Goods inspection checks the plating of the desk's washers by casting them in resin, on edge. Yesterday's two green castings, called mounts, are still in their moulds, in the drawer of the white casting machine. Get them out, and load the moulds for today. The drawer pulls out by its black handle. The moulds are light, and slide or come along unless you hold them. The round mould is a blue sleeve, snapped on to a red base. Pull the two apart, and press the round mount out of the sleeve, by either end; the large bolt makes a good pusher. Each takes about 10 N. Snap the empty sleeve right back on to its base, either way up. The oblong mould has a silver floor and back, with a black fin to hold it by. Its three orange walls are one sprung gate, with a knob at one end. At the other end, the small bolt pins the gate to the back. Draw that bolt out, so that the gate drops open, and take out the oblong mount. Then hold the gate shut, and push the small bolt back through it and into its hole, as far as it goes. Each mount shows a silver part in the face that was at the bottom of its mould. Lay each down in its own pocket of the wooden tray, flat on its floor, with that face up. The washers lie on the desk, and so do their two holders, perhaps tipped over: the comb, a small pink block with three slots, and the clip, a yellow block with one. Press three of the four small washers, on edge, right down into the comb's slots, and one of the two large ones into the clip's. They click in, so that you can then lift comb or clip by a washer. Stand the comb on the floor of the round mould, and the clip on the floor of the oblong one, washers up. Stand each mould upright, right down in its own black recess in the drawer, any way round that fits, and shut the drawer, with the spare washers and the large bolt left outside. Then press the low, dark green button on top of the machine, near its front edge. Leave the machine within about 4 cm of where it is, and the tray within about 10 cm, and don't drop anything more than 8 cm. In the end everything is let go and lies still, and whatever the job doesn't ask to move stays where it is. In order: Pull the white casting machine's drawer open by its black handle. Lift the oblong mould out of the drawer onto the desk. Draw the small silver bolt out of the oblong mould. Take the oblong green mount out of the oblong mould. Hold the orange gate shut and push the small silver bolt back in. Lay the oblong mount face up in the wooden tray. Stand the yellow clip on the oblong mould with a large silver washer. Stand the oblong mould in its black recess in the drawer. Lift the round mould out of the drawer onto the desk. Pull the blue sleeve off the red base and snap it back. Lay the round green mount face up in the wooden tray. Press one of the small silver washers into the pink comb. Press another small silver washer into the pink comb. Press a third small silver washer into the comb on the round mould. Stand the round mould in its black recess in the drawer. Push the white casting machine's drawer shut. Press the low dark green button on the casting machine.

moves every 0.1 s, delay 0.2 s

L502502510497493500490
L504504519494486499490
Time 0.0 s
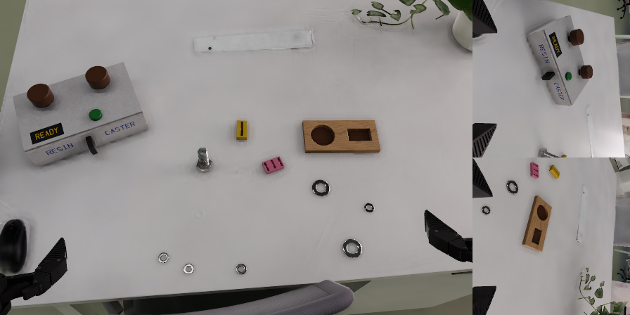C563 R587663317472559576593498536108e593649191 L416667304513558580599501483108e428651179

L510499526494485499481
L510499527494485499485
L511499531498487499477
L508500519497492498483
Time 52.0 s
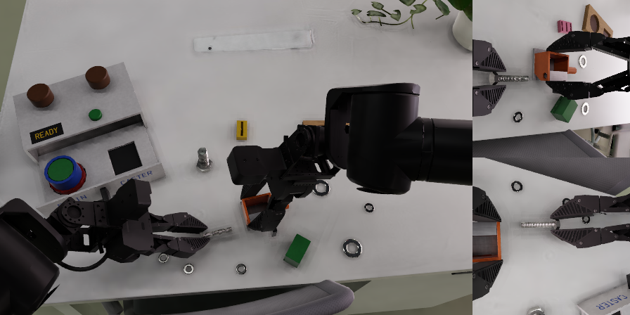C563 R505686319463593491476500597052e600594288 L484687307569570517525499403018e394632227

L514489505498502515490
L514489505497502515490
L512492504499501508490
L510495503
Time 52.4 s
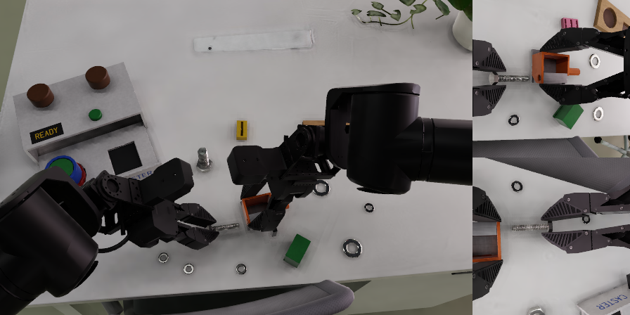C563 R505686319463593491476500597052e600594288 L487684309552584512525499403018e399632240

L505500501
L505499502
L504499502
L504498502
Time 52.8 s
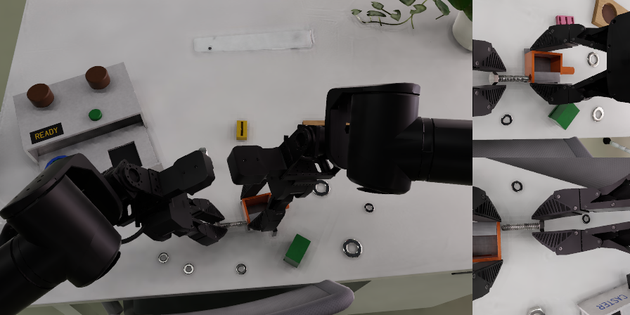C563 R505686319463593491476500597052e600594288 L491683310549587512524500403018e403631247

L503497502
L503496501
L502500500501500493490
L502504500503501487490
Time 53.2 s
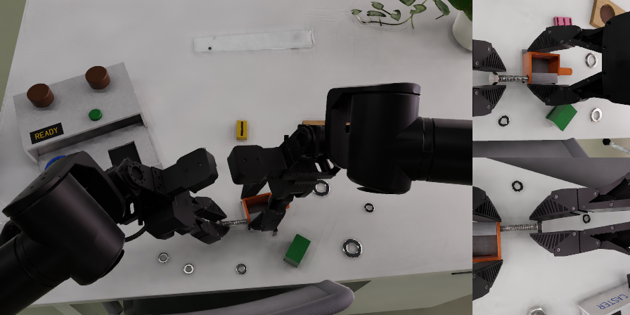C563 R506686319463593491476500597052e600594288 L492682311548587512524500403018e403632246

L500507499503500485490
L501508499503499485490
L500505499501500490490
L500505499501500492490
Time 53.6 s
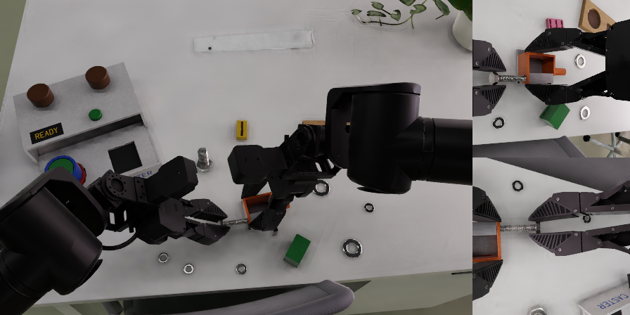C563 R506686319463593491476500597052e600594288 L492684311562577516524500403018e400634238

L501505500502500491490
L502506499502500490490
L501504499500499494490
L502502500
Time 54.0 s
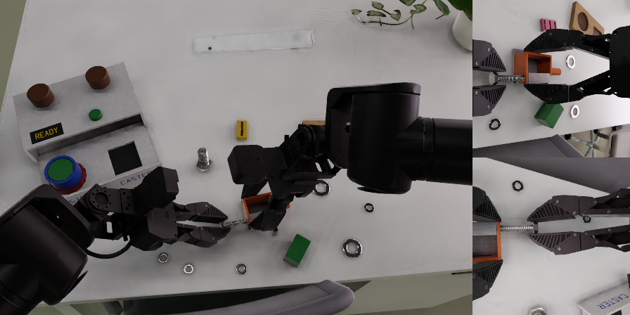C563 R506686319463593491476500597052e600594288 L493685311572567518523501403018e399636231

L504501500
L503501500
hold
hold
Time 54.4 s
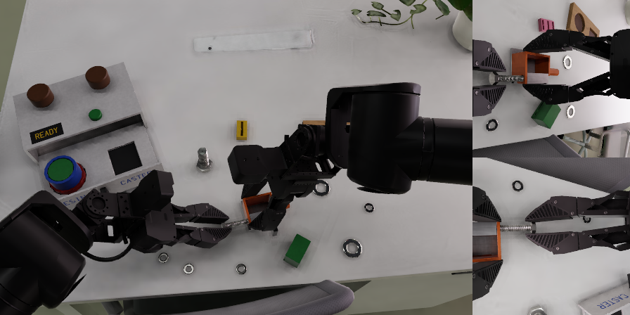C563 R506686319463593491476500597052e600594288 L493686311574564518524500403018e399638229

hold
L507501501
L511501502
L509501501
L507501501
L507500501
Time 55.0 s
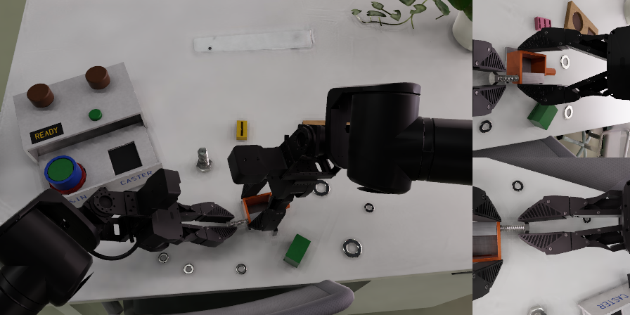C563 R506686319463593491476500597052e600594288 L496686312574564518524500403018e401639231

L507500501
L506500501
L506500501
L505500500
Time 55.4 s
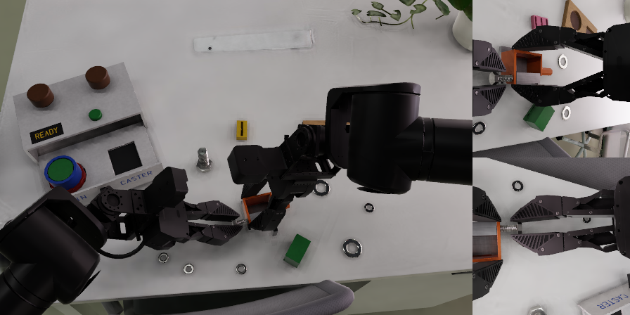C563 R506686319463593491476500597052e600594288 L499686313574564518524499403018e402639232

L505500500
L505500500
L504500500
L503500500
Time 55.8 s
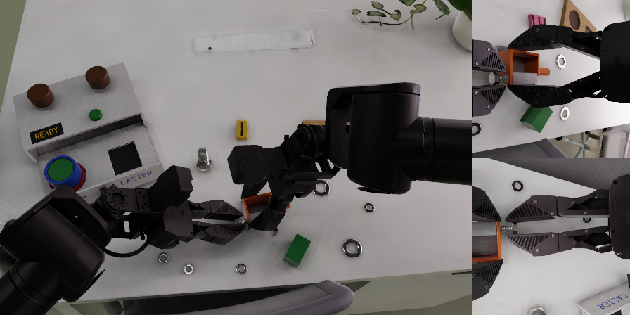C563 R506686319463593491476500597052e600594288 L500686313574565518525499403018e403640233

L503500499
L503500499
L503500499
L503500500
L503500500
L503500499
L503500499
L503499499
L503499499
L503499499
L503499499
L502499499
L501500499
L501500499501501500520
L501499499501501500520
L500499499500500500517
L499499500500500500507
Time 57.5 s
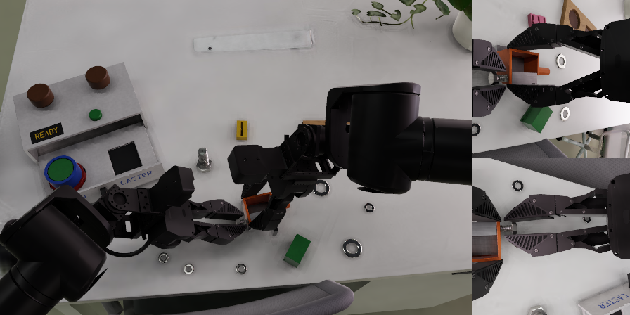C563 R506686319463593491476500597052e600594288 L500686313574565518524500403025e404640233

hold
hold
hold
hold
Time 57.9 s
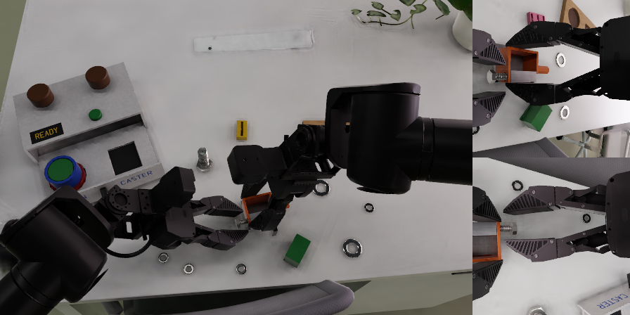C563 R506686319463593491476500597052e600594288 L501686313574565518524500403037e403640233

R501500500500500500517 L492494500
R501500500500500500517 L486489498
R501500500500501500515 L484486497
R501500501500501500507 L485486496
L499487495500507501508
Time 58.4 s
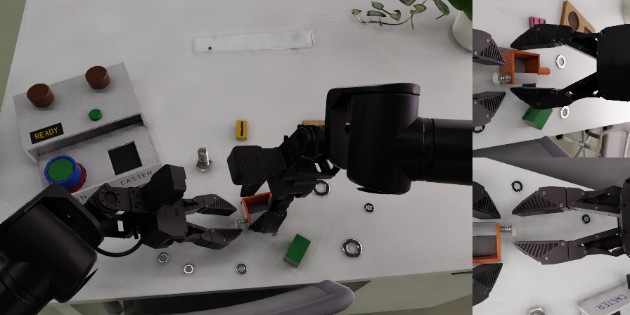C563 R505686319463593491476500597063e600594288 L497683312574565518524500403037e401638233

R501499502 L513487494501515503508
R504492502 L521488496502518503513
R507486503 L522490496501517503509
R508481505 L523495496501517503513
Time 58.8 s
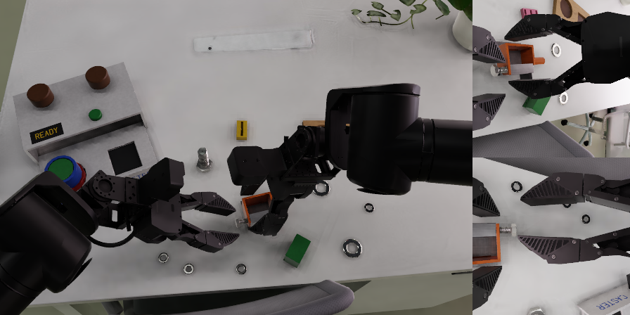C563 R506686318463593491477500597067e600594288 L498678309574566508510500400044e401636237

R508481505 L524497496501518503509
R518481505 L520500496501515503513
R529481505 L517500497501512502509
R534482507 L515500497501511502506
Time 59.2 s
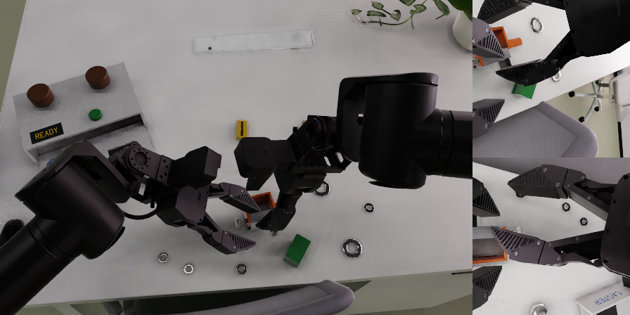C563 R509680318463592490476501597067e604591286 L507676307571569490485501401057e408635249

R534483506 L516501497501512502506
R534483506 L516502497501512502500
R532484506 L514502497500510503500
R521489505 L509501499500506502500
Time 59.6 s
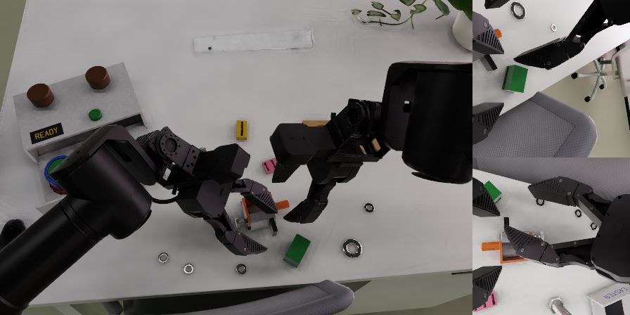C563 R521673320463592490476501597067e613587281 L514676305567571478467501405066e415634256

R517491504 L508501499501506501500
R517492502 L507503499500506501500
R517492504e510502490 L508502499500505501500
R514493503 L505502499501504501500
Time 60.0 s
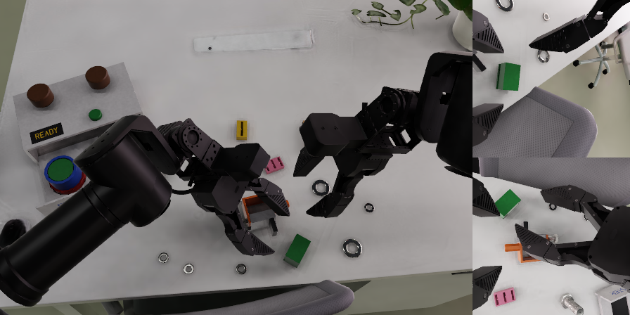C563 R530669321463592491476500597067e620584276 L518677304562573471458501409068e420633261

R510495502 L504501499501504501500
R509496502 L504501499500503501500
R508495503 L504501500
R507495504 L503501500500502500500
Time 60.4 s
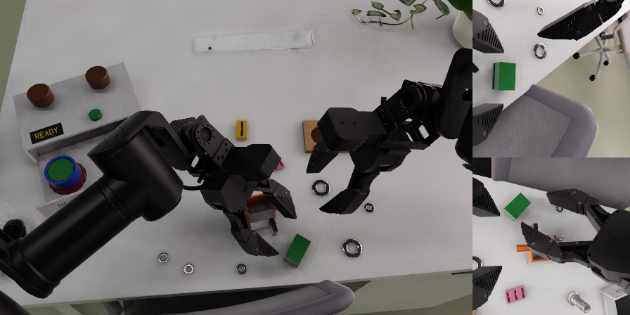C563 R535667321463592491477500597067e623585273 L520678304559574468452500412068e424632264

R507496503 L503501499500503500500
R508496503 L503501500501503501500
R507497502 L503501500
R504498502
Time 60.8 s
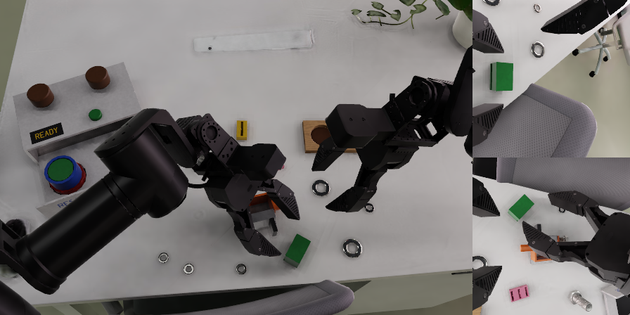C563 R537665321463592491477500597067e624584271 L521678303558574466450500414068e425632265

R502499502
R501499502
R501499502
R502499502
R502499502
R501499502
R501499502
R502499502
R502499502
R501499502
R501499502
R501499502
R502499502 L506507497
R502499502 L510513495
R501499502 L511515493
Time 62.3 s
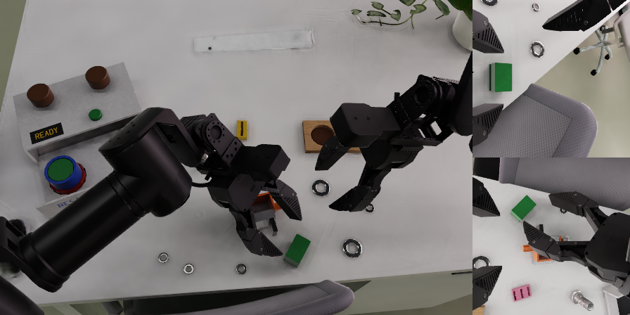C563 R538665321463592491477500597067e625584270 L522679303557575466449501414068e427632265

R501499502 L509513494
R501499502 L506508496
R501499502 L505506496
R501499502 L504506497
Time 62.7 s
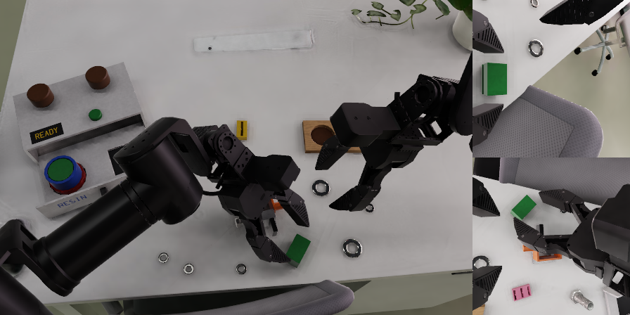C563 R538665321463592491477500597067e625584270 L526683302557575466449500414068e429634265

L504506496
L504506497
L505505497
L504504497
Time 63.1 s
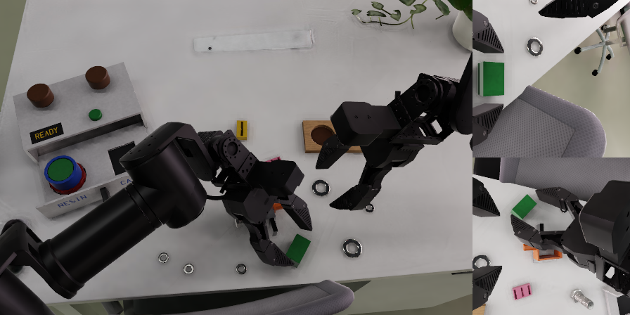C563 R538665322463593491477500597067e625584270 L527686301557575466449500414068e430635265

L502504497
L502504498
L502503498499500500460
L501501499499500500460
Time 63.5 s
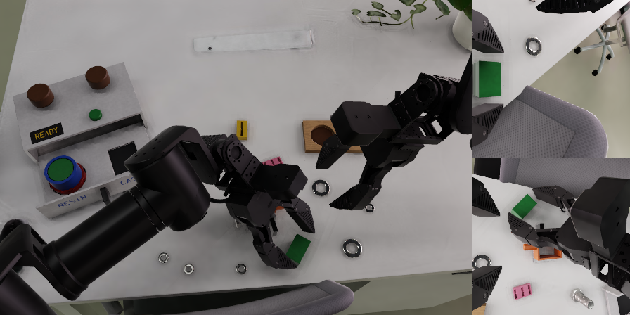C563 R538665322463593491477500597067e625584270 L529687300557575466449500414068e431635264

L500500499500500499460
L500500499500500499460
L500500499500500500460
L500500499500500500460
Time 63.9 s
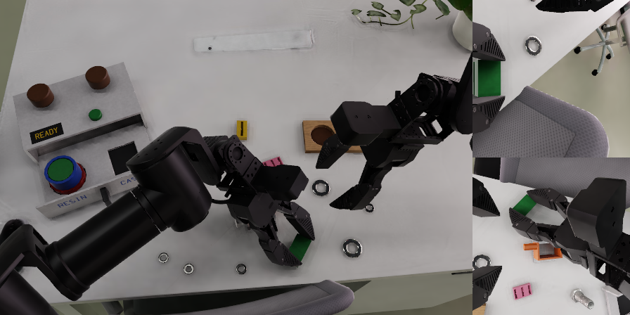C563 R538665322463593491477500597067e625584270 L529688300557574466449500414048e431636264

hold
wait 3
Le493489507
Le489477514
L497501501e489470518
